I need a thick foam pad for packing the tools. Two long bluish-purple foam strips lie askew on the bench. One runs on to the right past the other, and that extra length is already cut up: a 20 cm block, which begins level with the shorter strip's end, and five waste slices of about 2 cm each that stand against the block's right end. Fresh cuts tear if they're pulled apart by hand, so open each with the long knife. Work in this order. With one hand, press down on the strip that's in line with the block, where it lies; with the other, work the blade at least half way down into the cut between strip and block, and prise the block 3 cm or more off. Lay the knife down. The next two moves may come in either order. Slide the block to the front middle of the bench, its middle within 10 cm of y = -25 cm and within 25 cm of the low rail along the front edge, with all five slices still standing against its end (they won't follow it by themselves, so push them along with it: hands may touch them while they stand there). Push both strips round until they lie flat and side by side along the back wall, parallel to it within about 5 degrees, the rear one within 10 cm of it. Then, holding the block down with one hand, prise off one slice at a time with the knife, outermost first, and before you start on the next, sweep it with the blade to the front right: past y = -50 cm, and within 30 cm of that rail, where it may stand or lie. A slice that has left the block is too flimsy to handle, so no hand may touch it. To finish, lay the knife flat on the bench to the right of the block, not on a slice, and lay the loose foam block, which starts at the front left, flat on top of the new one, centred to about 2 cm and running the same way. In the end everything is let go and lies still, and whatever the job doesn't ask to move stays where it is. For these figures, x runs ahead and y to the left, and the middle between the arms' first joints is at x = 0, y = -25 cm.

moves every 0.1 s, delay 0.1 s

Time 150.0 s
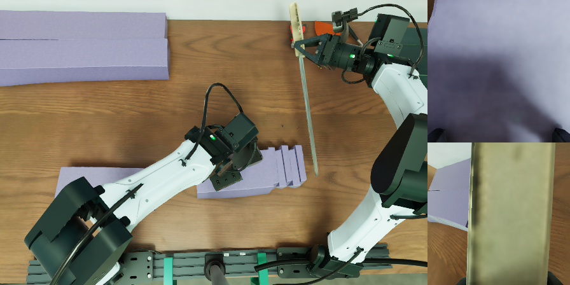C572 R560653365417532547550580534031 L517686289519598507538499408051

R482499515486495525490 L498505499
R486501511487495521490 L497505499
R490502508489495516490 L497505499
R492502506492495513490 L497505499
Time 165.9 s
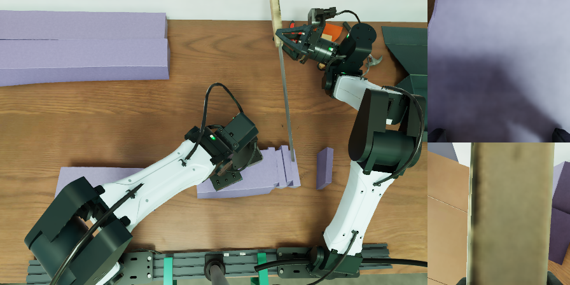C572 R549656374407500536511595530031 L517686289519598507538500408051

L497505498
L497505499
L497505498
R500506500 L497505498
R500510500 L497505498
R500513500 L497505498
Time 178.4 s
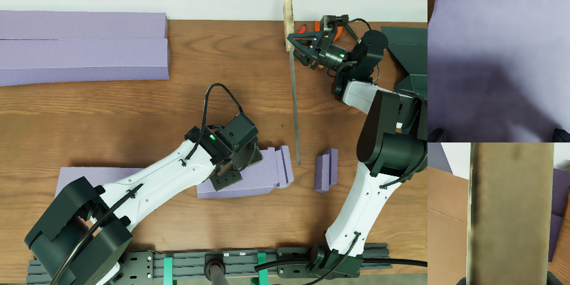C572 R556658372409501541512596526031 L517686290519598507538500408051

R486485508503499501490 L497505498
R486489508503499501490 L497505498
R485493507 L497505498
R486494507502499501490 L497505498
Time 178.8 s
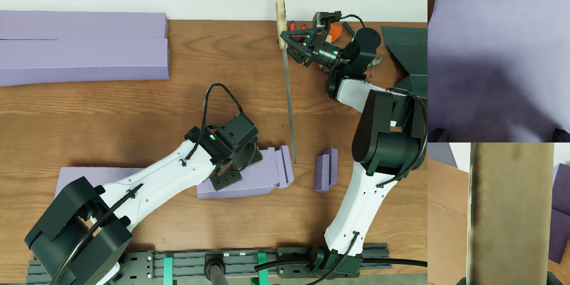C572 R551657372408500538511596527031 L517686290519598507538500408051

R489492507 L497505498
R491491508 L497505498
R491490508503500501490 L497505498
R490491508503500501490 L497505498
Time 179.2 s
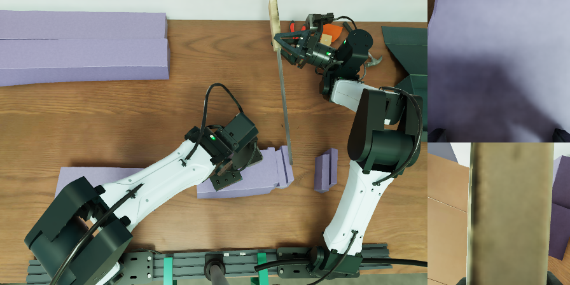C572 R548659372407499537510596527031 L517686290519598507538500408051

R492491508 L497505498
R494489507 L497505498
R497487507503501500490 L497505498
R498486508503501500490 L497505498
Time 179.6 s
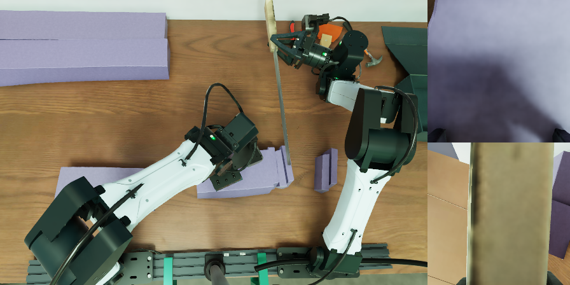C572 R546660372406499535509596527031 L517686290519598507538500408051

R498486508504501500490 L497505498
R498487507503501500490 L497505498
R498491505 L497505498
R499495503 L497505498
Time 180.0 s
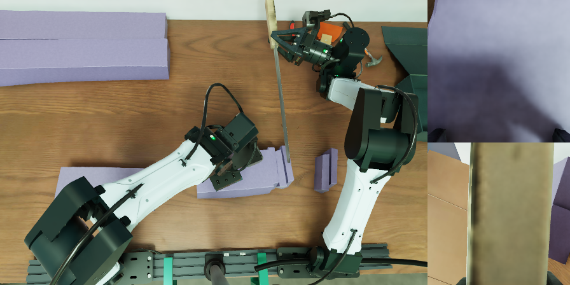C572 R546658373407498535509595529031 L517686290519598507538500408051

R499496502 L497505498
R500497502 L497505498
R500498501 L497505498
L497505498
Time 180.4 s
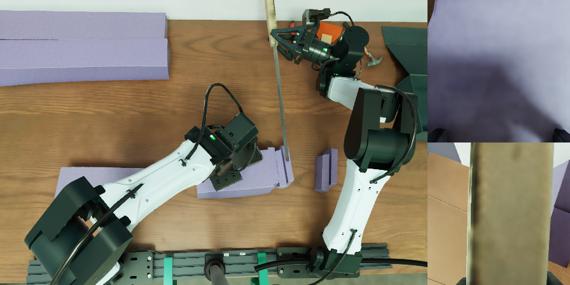C572 R546657374407498536509595529031 L517686290519598507538500408051

L497505498
L497505498
R500505500 L497505498
R500510500 L497505498
R500514500 L497505498
R500514500 L497505498
R500515499 L497505498
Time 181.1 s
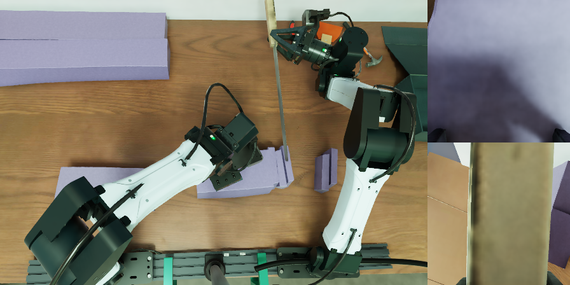C572 R546658374407498536509595530031 L517686290519598507538500408051

R500513499 L497505498
R500514499 L497505498
R500516499 L497505498
R500516499 L497505498
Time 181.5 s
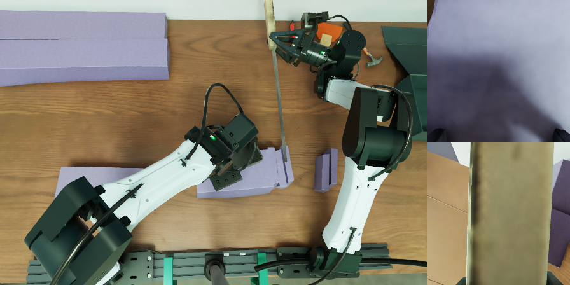C572 R546660374407498536509595530031 L517686290519598507538500408051

R500514499 L497505498
R500511498 L497505498
R500508498 L497505498
R500507498 L497505498
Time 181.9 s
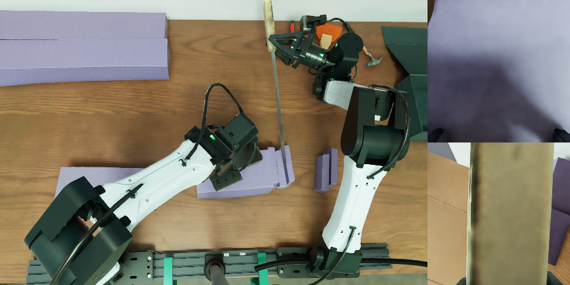C572 R546663375407498536509595530031 L517686290519598507538500408051

R500507498 L497505498
R500507498 L497505498
R500507498 L497505498
R500507498 L497505498
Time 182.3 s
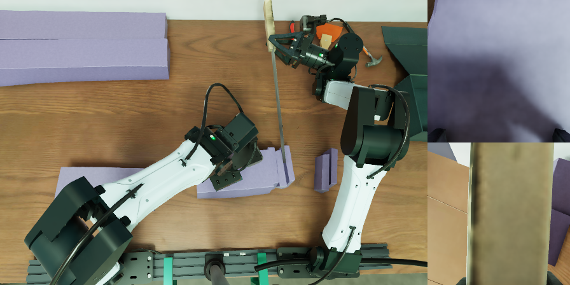C572 R546663374407498536509595530031 L517686290519598507538500408051

R500506498 L497505498
R500504498 L497505498
R500504498 L497505498
R500503499 L497505498
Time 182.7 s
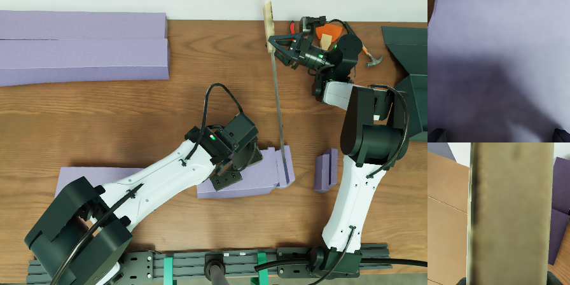C572 R546664374407498536509595530031 L517686290519598507538500408051

L497505498
L497505498
L497505498
R502508490 L497505498
R504517480 L497505498
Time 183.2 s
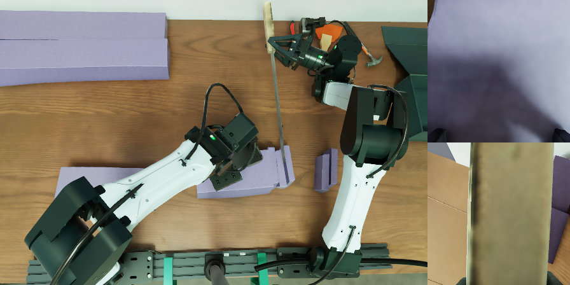C572 R546665374407498536509595530031 L517686290519598507538500408051

R506522473 L497505498
R507521472 L497505498
R508514482 L497505498
R509510493 L497505498
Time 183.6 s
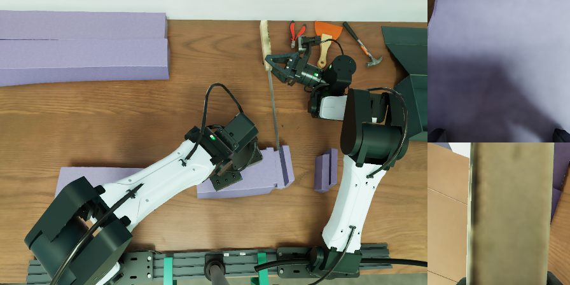C572 R545673365406498535509595530031 L517686290519598507538500408051

R518504500500503500490 L497505498
R527503500500504499490 L497505498
R539501500500506499490 L497505498
R547499500501508498490 L497505498
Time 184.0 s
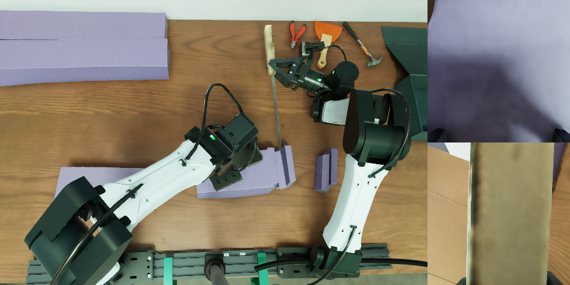C572 R550675364408498538510595528031 L517686290519598507538500408051

R547497499501507497490 L497505498
R545494497503507496490 L497505498
R543488496506506495490 L497505498
R543483496507505495490 L497505498
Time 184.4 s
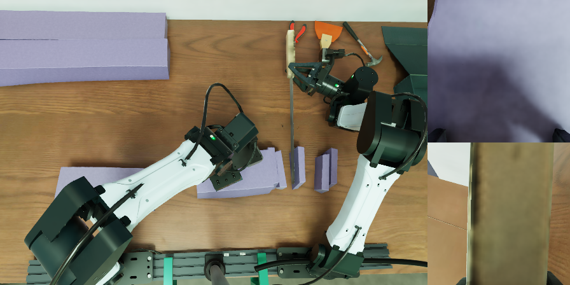C572 R565679364412501548513597521031 L517686290519598507538500408051

R544479496508505495490 L497505498
R546476496508505494490 L497505498
R547475495508506494490 L497505498
R545472496510505493490 L497505498
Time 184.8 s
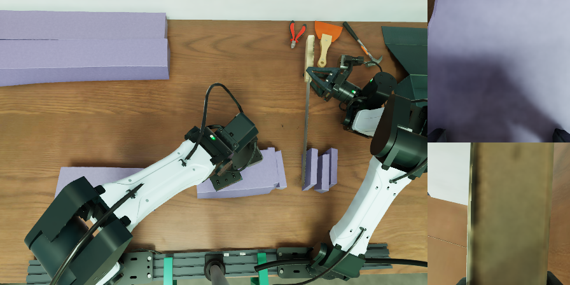C572 R579682363417504556516597517031 L517686290519598507538500408051

R540470496510504492490 L497505498
R535470497510503493490 L497505498
R509451503513498493490 L497505498
R486435508512493495490 L497505498
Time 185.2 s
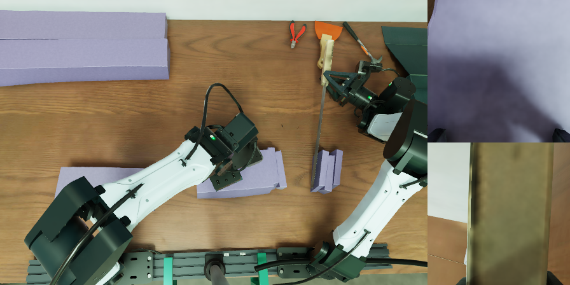C572 R591683361422506562519597514031 L517686290519598507538500408051

R468424513511491496490 L497505498
R471435512510492496490 L497505498
R468439513508492498490 L497505498
R470449513506494499490 L497505498
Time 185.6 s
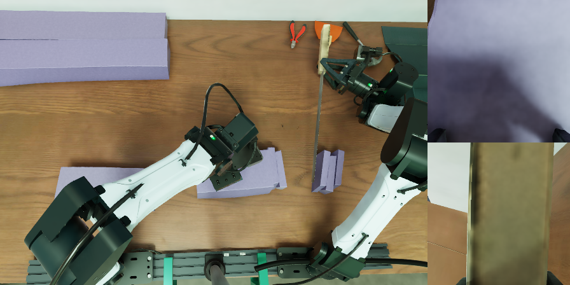C572 R582671364418505557520596521031 L517686290519598507538500408051

R469449515506495500490 L497505498
R467447515507495500490 L497505498
R466448515507496500490 L497505498
R466449514507496500490 L497505498
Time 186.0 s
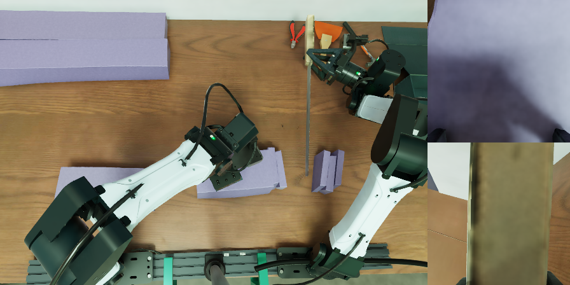C572 R571666368414504551516596521031 L517686290519598507538500408051

R467450514507497499490 L497505498
R464454512508496500490 L497505498
R464457511508496500490 L497505498
R466460510508496500490 L497505498
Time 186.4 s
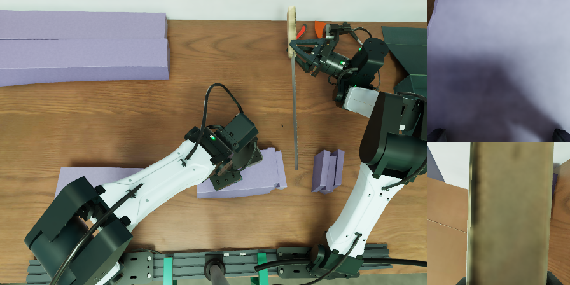C572 R558662371411503546514597522031 L517686290519598507538500408051

R478466508507497500490 L497505498
R483473506506498501490 L497505498
R486478505506498501490 L497505498
R486483505504498501490 L497505498
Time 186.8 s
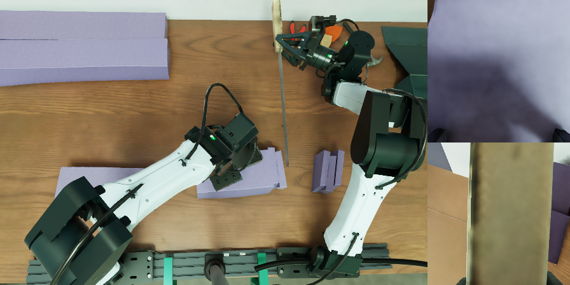C572 R549658372409501541512596526031 L517686290519598507538500408051

R485487505503497501490 L497505498
R488490506503498501490 L497505498
R491492506503498501490 L497505498
R493492506 L497505498
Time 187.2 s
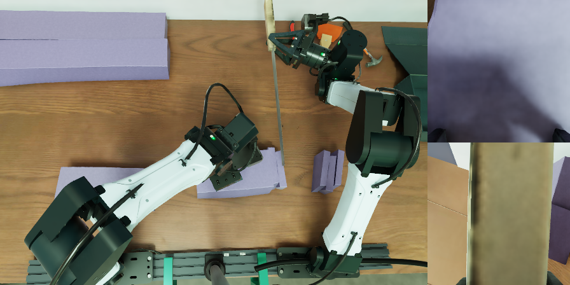C572 R544658372408499538511596527031 L517686290519598507538500408051

R493491506503499501490 L497505498
R492490505503499501490 L497505498
R493489505503499500490 L497505498
R496489506 L497505498
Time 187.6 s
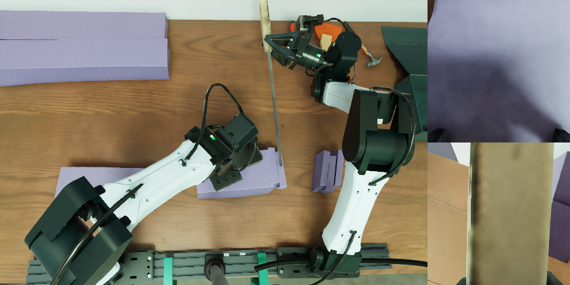C572 R542659371407499537509596527031 L517686290519598507538500408051

R498488506503500500490 L497505498
R500488506503500500490 L497505498
R500488506503500500490 L497505498
R500489506503500500490 L497505498
R500489506 L497505498
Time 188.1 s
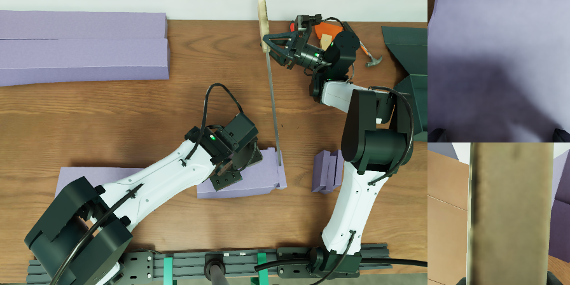C572 R541659372407499536509596528031 L517686290519598507538500408051

R500491504 L497505498
R500495502 L497505498
R500498501 L497505498
L497505498
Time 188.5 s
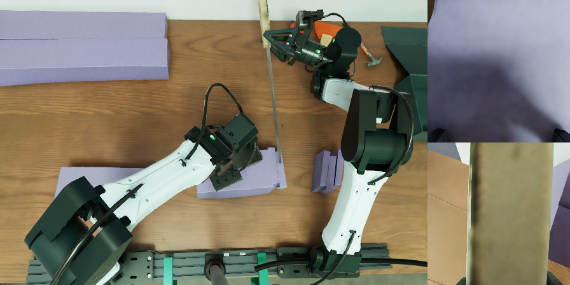C572 R541657373407498536509595529031 L517686290519598507538500408051

L497505498
L497505498
L497505498
L497505498
R500506500 L497505498
R500511500 L497505498
R500515500 L497505498
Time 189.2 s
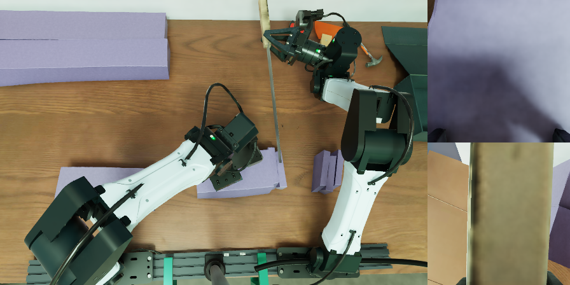C572 R541657373407498536509595529031 L517686290519598507538500408051

R499512500 L497505498
R499509499 L497505498
R499507499 L497505498
R500509499 L497505498
